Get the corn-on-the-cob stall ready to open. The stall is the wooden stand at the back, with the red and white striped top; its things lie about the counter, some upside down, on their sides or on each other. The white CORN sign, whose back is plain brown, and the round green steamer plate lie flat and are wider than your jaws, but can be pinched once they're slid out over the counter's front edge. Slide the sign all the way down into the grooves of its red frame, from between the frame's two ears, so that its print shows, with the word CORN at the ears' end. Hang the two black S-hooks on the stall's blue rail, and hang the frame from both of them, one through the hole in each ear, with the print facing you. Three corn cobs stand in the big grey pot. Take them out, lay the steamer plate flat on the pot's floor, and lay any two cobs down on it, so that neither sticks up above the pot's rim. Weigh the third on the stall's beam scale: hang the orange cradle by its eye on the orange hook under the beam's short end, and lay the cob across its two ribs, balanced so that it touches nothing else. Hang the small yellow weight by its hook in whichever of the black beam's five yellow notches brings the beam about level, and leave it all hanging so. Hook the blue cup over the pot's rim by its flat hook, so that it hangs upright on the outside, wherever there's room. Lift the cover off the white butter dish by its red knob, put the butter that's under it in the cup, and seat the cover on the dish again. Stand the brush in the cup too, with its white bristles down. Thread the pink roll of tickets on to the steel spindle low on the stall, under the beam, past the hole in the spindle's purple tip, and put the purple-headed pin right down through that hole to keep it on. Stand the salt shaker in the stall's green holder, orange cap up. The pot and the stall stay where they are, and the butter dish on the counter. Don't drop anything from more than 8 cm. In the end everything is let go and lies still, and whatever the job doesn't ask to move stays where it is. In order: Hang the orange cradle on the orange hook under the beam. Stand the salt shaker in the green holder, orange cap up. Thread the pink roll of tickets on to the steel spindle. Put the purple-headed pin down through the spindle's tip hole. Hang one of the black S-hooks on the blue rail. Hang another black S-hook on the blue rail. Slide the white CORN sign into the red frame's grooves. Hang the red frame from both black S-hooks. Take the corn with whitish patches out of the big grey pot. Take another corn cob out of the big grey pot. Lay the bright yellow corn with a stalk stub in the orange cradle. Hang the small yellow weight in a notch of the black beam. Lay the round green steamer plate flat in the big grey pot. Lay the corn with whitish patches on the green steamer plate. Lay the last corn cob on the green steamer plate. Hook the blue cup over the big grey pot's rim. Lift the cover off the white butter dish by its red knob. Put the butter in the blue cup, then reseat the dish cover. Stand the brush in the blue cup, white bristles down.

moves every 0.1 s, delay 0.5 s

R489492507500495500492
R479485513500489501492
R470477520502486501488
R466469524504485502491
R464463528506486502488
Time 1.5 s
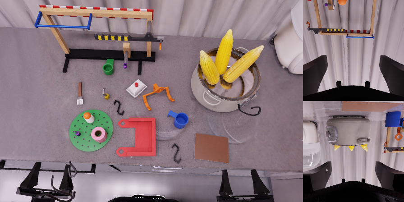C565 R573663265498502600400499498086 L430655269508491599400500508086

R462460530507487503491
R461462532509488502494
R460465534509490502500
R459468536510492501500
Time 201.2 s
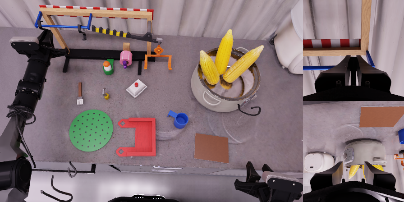C565 R583653267512555582401500514041 L414633378502497600400498502009

hold
hold
hold
L500503501
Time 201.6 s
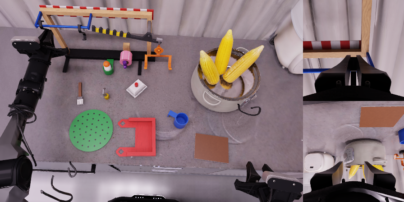C565 R583653267512555583401500514041 L414634379502498600400498502009

L500505503501500500492
L500505504
L500504503502500500492
L502500502503500501492
L502496501504500501492
L502495500503500500492
L502495500
L502496499
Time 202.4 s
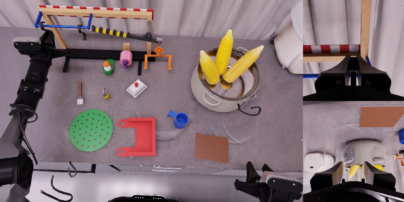C565 R583653267512555583401500514041 L413637380502499600400498502009

L502496499
L502496500
L502500502
L501503503
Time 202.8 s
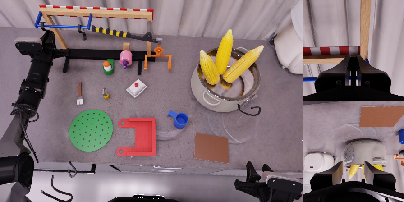C565 R583653267512555583401500514041 L413637381501498600400497501009

L500505504
L500505505
L500504506
L500503505
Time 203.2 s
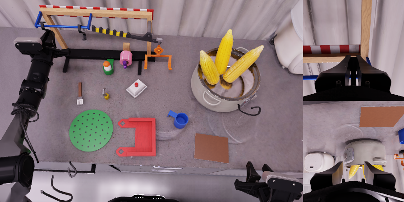C565 R583653267512555583401500514041 L414636381502496600400498502009

L500504503
L500505502
L500504502
L500502501
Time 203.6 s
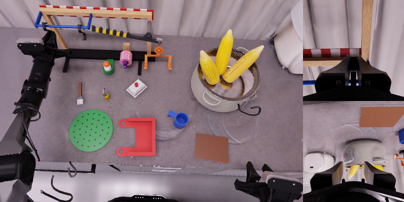C565 R583653267512555583401500514041 L414639382502497600400498502009

hold
hold
hold
R501508513493500504507 L500500500501500500516
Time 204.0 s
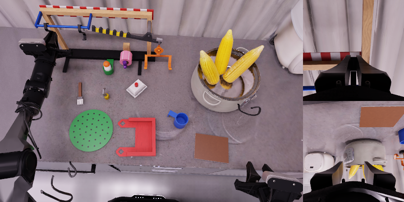C565 R583653267512555583401500514041 L414640383502497600400498502009

R502515527486500508507 L500500500501500500516
R500524540481501509510 L500500500500500500512
R496529546479501508507 L500502500
R487535549480501505510 L500504492
R481538549480501502507 L500504485
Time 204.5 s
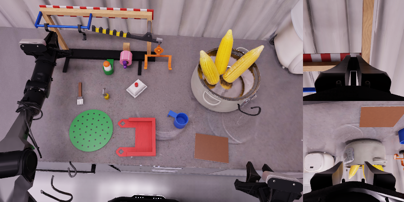C565 R582653268511557582401499513044 L414640383502496600400498502012

R475541545483500498507 L499504476
R473542540485499496500 L498498471
R474537531489498495500 L496493467500499501500
R477532524491498495500 L494491465499498501500
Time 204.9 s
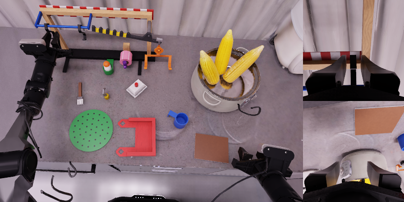C565 R581662283503576566401491515057 L414640383502496600400498502024

R483524515494499495500 L490486457494494501500
R488516510496499495500 L488482450490491501500
R496505503499499496500 L488484439485490500500
R501496498500499497500 L489492431482489500500
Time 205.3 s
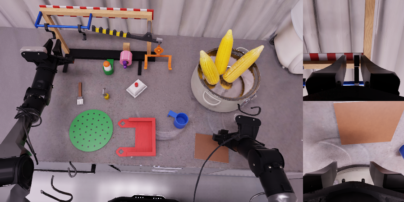C565 R573676297502587550401493516064 L416643376503498600400498503024

R505491495501499497500 L494505427480491499500
R506490494501499497500 L498515427478493498500
R506491494501499497500 L503525428478495497500
R506491494501499497500 L505531429478496498500
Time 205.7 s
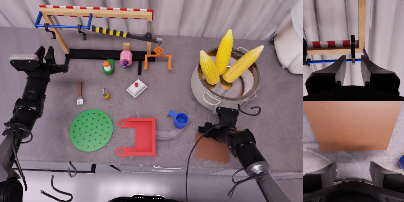C565 R565688304504591542401497515064 L413634359496504600400496496024

R506492494 L507539431478498498500
R505495494 L509543433477499497500
R503499495 L511549436477501497500
R502501496 L513552437477502496500
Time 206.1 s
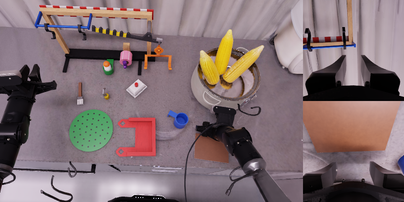C565 R565688305504591542401497515064 L411629336488518598401496489024

R501501498 L514551440479503497500
L515549441480503497500
L513544448483503498500
L512540455485503498500
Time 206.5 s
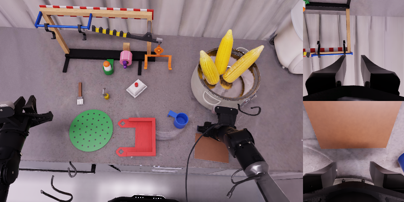C565 R566686304505590543401499514064 L413633311486534593401496487024

L509536468487503499500
L507534477487502499500
L504530489488501499500
L500528498488500499500
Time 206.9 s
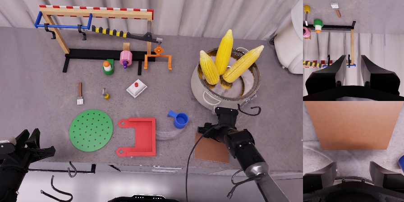C565 R566686304505590543401499514064 L418641288490545589400498490024

L497525504488499499500
L497524505488499500500
L497524506488500500500
L496524506489499500500
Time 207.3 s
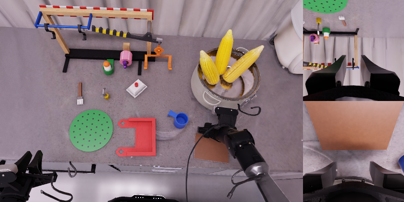C565 R566686304505590543401499514064 L422644275494546588400498494024

L497521506490500500500
L498516505492500499500
L499510503495500500500
L500505501
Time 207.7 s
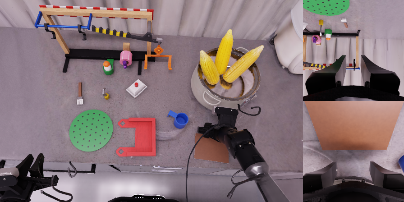C565 R566686304505590543401499514064 L422645274495547588400499495024

hold
hold
hold
hold
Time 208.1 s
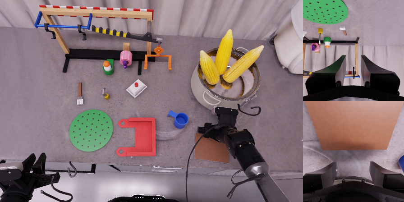C565 R566686304505590543401499514064 L421650275494554584400498494024

R499512501
R499523502
R499524502
R498519503
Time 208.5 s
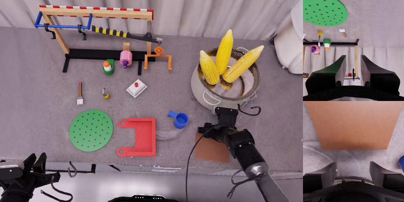C565 R566686304505590543401499514064 L421651275494555583400498494024

R498511503
R498507503
R498505502
R498505501
R497506492
